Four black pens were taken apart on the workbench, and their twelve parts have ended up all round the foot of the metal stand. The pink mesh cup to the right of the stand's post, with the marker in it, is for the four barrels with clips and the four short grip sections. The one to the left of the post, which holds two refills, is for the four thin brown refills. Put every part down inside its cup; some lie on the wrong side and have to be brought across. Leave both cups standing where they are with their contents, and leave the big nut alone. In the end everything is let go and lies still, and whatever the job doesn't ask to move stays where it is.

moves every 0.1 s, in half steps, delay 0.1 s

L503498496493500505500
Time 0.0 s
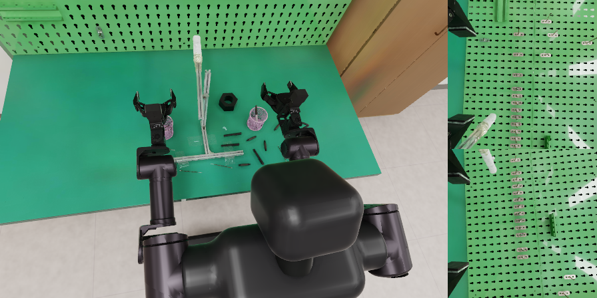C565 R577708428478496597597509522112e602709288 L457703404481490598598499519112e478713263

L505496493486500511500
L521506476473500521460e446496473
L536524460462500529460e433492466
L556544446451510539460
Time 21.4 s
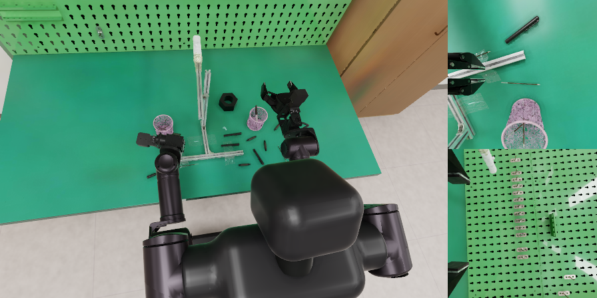C565 R577708428478496597597509522112e602709288 L478770362500599517501483599015e486713267

L516536460470464496500
L510524480482476498500
L508516491488486500500
L502504498492492498500e402480523
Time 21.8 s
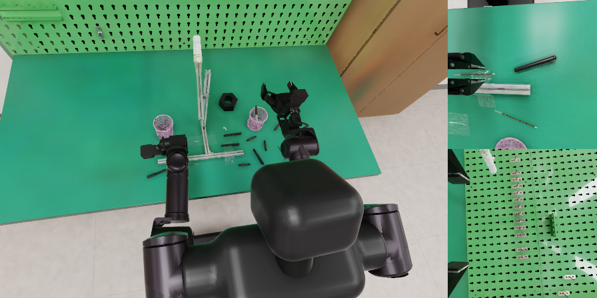C565 R577708428478496597597509522112e602709288 L480776356500600503481497598015e484712269

Le400482519
L478500496496506511500e445488510
hold
hold
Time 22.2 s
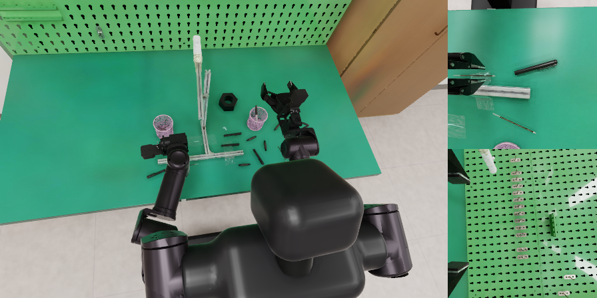C565 R577708428478496597597509522112e602709288 L480776356501600500481500598015e475710271

hold
hold
L500510502
L500522502
L502538500500498500500
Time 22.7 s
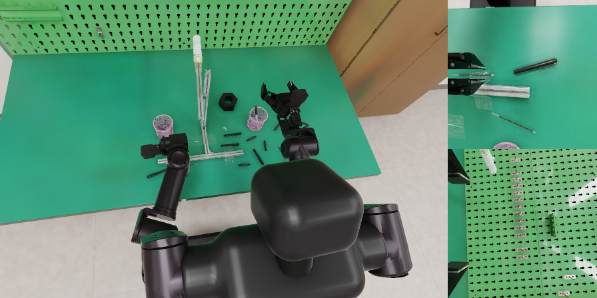C565 R577708428478496597597509522112e602709288 L480778356500600500481500598015e475710272

L504550501e491492517
L504548499e484490517
L494536501
L498524502
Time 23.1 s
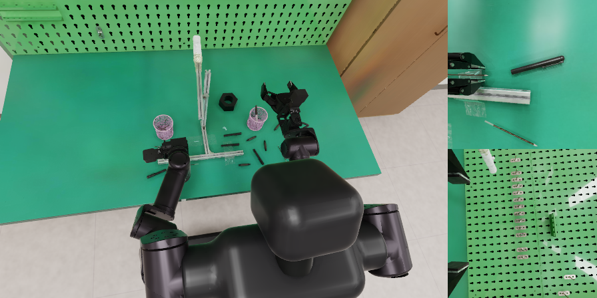C565 R577708428478496597597509522112e602709288 L480787357500600501480499598015e474708274

L502516500
L504510501e486492509
L504506501e482492511
L496502501500500502485
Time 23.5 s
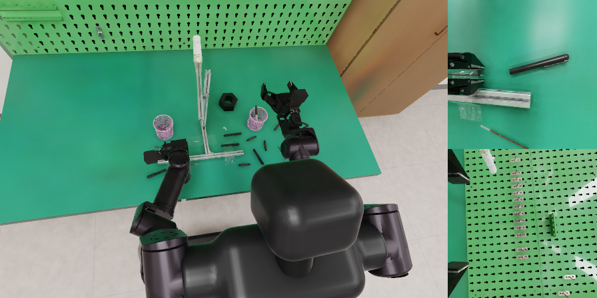C565 R577708428478496597597509522112e602709288 L480790357501600500480500598015e473708276

L498502500500500502485
L500502498500500500492
hold
hold
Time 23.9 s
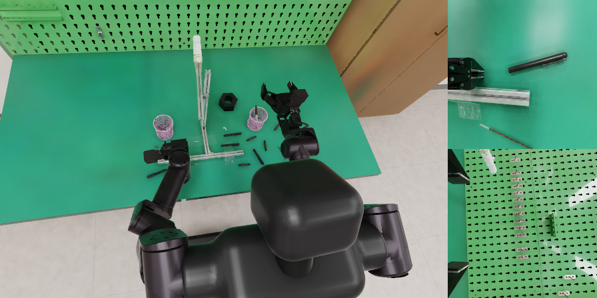C565 R577708428478496597597509522112e602709288 L480790357500600501480499598002e471707276

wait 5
L500486500
L500472500502502502499
L488444520515514509499
L481424533524526515499
L465408554530538524499e431480488
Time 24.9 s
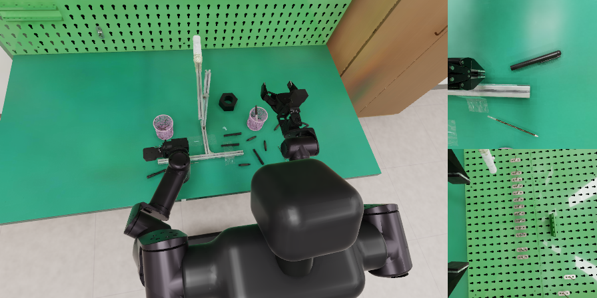C565 R577708428478496597597509522112e602709288 L478780359495599509489491599002e466706273

L458402569535544529499e427470500
L449398582535546538499
L449404584533544541499
L450408588532544547499
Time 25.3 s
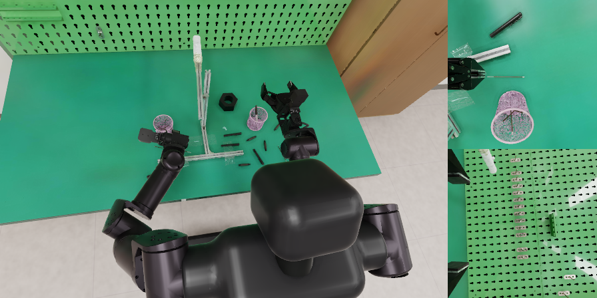C565 R577708428478496597597509522112e602709288 L469762374478591536526470592002e454701274

L446410589529542551499
L448416590524538552499
L441420590522532555499
L447430583518526552499
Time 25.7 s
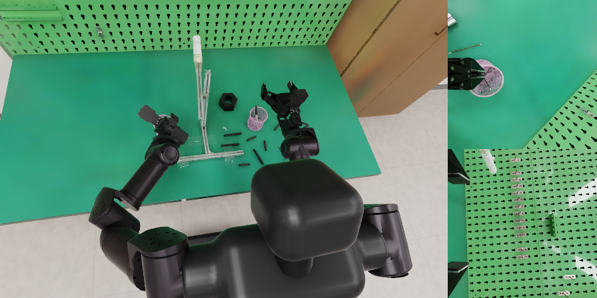C565 R577708428478496597597509522112e602709288 L458745392461570560562472573002e448694279

L452438578517522550499
L458454569512518545499
L465464562508514540499
L477488544509510538499
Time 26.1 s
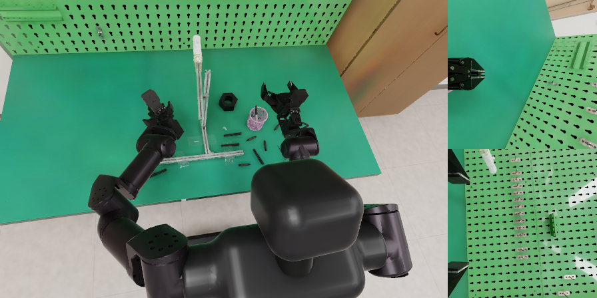C565 R577708428478496597597509522112e602709288 L449736406450548572578489562002e449690286

L486510528507508536499e535512519
L508554500502504519499
L521586478501500504499
L522590472
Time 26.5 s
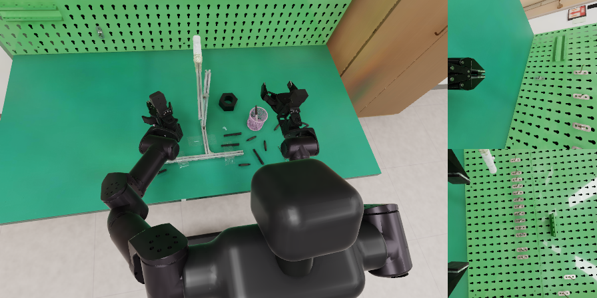C565 R577708428478496597597509522112e602709288 L448744407445537575581499559002e456692288

L521584474
L516562481
L516550483
L508530491
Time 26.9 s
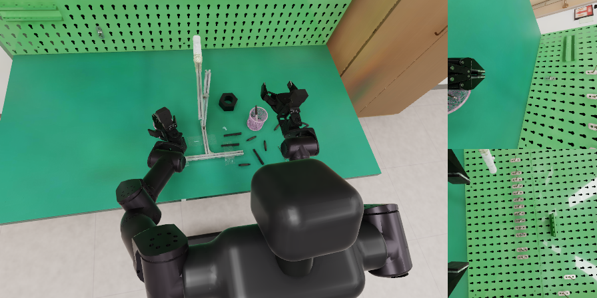C565 R577708428478496597597509522112e602709288 L452759403445537575581500559002e464697287

L507518495
L504504501500500500515
L504498503500502500515
L501496504500502500511
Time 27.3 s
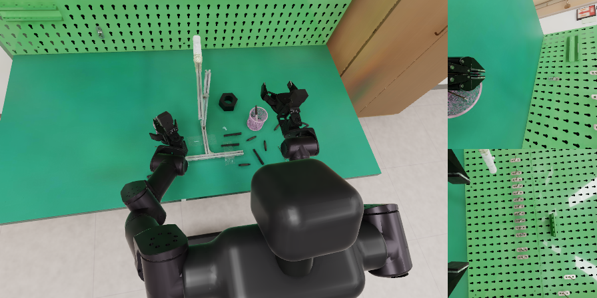C565 R577708428478496597597509522112e602709288 L453762402445538575581500559012e466698287

L501494504
L501494504
L501494504
L500496502
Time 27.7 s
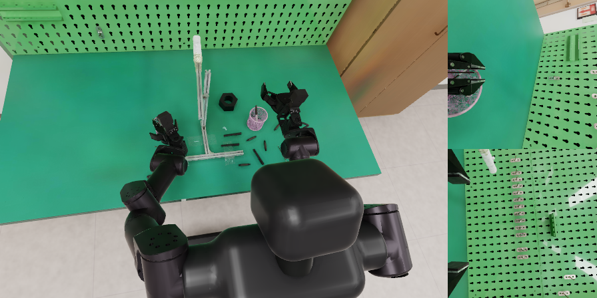C565 R577708428478496597597509522112e602709288 L453762402446538575581500559015e465698287

hold
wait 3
L497486504
L495472507
L491458496483512503513
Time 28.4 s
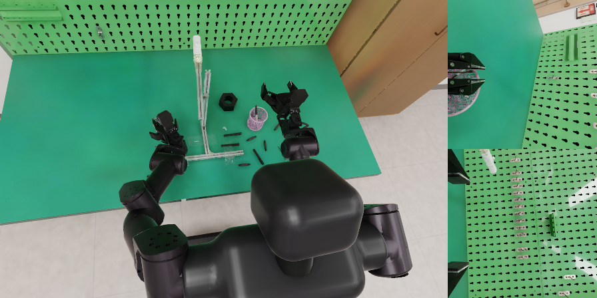C565 R577708428478496597597509522112e602709288 L452760402446538575581500559015e462697287

L489454482468524506513
L479460451457538510509
L486482424447548510500
L483500409447556510500
